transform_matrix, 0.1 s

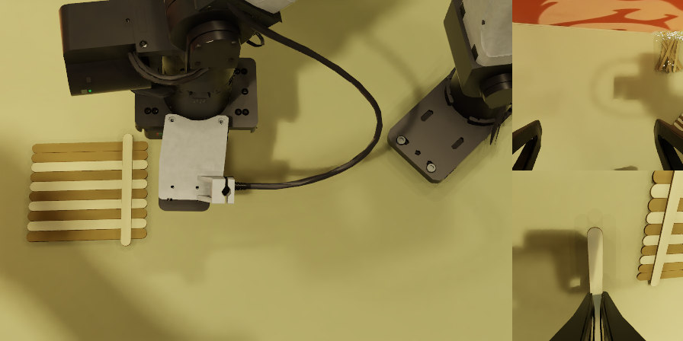R 158 -75 39, 7 9 -99, 66 74 11, 8. L 275 355 309, 48 0 -88, 1 -100 1, 98. Camera -88 74 737, 24 -22 -94, -69 -72 0
right matrix: -0.748 0.661 0.068 0.158 0.664 0.742 0.091 -0.075 0.009 0.114 -0.993 0.039; gripper: 0.008
left matrix: 0.879 0.014 0.477 0.275 0.015 -1.000 0.001 0.355 0.477 0.006 -0.879 0.309; gripper: 0.098

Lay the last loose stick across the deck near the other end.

right matrix: -0.746 0.662 0.079 0.171 0.666 0.738 0.104 -0.047 0.011 0.130 -0.991 0.049; gripper: 0.004
left matrix: 0.878 0.013 0.478 0.275 0.014 -1.000 0.001 0.355 0.478 0.006 -0.878 0.309
